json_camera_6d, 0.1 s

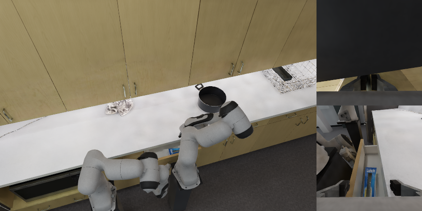R 186 277 1742, -58 69 44, -31 -68 66, 76. L 107 474 1773, 74 -57 36, -6 48 88, 9. Camera 1541, 0 -65 -76
{"right": {"position": [0.186, 0.277, 1.742], "rotation": [-0.757, -0.249, -0.604, -0.305, -0.682, 0.664], "gripper": 0.076}, "left": {"position": [0.107, 0.474, 1.773], "rotation": [0.668, 0.672, -0.320, -0.058, 0.476, 0.878], "gripper": 0.009}}

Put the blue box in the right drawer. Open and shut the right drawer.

{"right": {"position": [0.187, 0.240, 1.726], "rotation": [-0.729, -0.277, -0.626, -0.339, -0.648, 0.682], "gripper": 0.078}, "left": {"position": [0.107, 0.474, 1.773], "rotation": [0.669, 0.672, -0.319, -0.060, 0.476, 0.877], "gripper": 0.000}}
